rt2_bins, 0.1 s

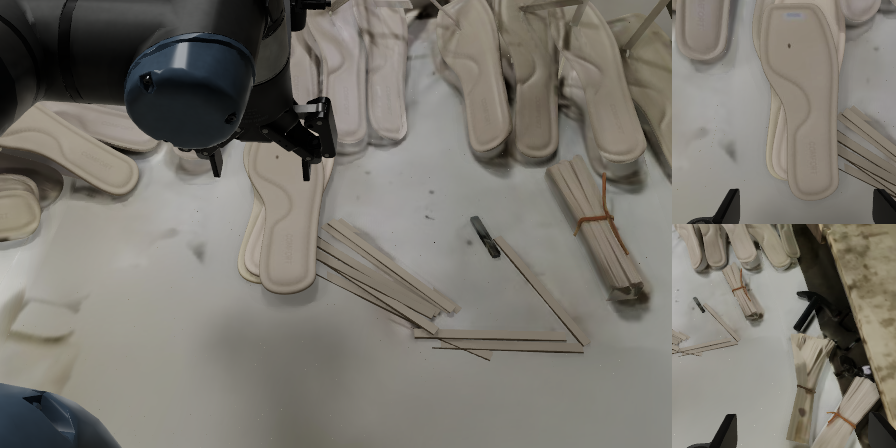R 372 -317 416, 47 -1 -88, -3 -100 0, 88. L 625 183 152, 6 0 -100, 14 -99 1, 88. Camera 150 0 765, 57 13 -81, 21 -98 0

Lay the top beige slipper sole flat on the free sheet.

0 128 128 128 128 128 128 0 130 127 126 128 129 128 0
